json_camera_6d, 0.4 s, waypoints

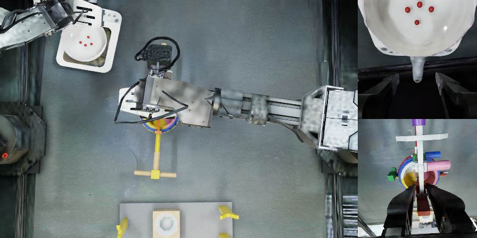R -47 -19 707, -1 7 100, 100 6 0, 18. L -237 -271 761, 9 -43 90, -98 -18 1, 51. Camera 849, 0 -7 -100
{"right": {"position": [-0.047, -0.019, 0.707], "rotation": [0.056, -0.996, 0.069, 0.998, 0.057, 0.005], "gripper": 0.018}, "left": {"position": [-0.237, -0.271, 0.761], "rotation": [-0.153, 0.885, 0.440, -0.984, -0.176, 0.011], "gripper": 0.051}}

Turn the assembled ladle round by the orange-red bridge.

{"right": {"position": [-0.053, -0.009, 0.714], "rotation": [-0.426, -0.903, 0.056, 0.905, -0.425, 0.021], "gripper": 0.004}, "left": {"position": [-0.238, -0.271, 0.761], "rotation": [-0.152, 0.885, 0.439, -0.985, -0.175, 0.011], "gripper": 0.050}}
